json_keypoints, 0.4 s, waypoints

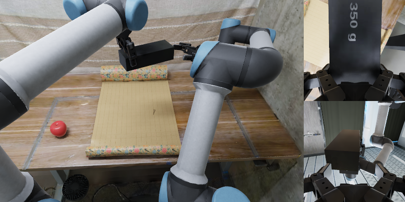R 549 -178 407, -32 91 26, -95 -32 -2, 85. L 493 25 417, 6 -15 -99, -92 -39 1, 74. Camera -203 -12 817, 74 -5 -67, -7 -100 0
{"right": {"points": [587.6, -287.6, 375.9, 599.0, -161.2, 408.0, 499.8, -195.2, 405.9]}, "left": {"points": [486.2, 43.9, 535.4, 449.8, 7.1, 417.4, 536.3, 43.8, 416.7]}}

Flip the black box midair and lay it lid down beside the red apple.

{"right": {"points": [592.8, -284.3, 373.9, 604.8, -159.1, 410.3, 505.5, -193.1, 408.5]}, "left": {"points": [488.4, 42.1, 545.3, 462.1, 10.4, 427.2, 528.0, 35.6, 426.8]}}
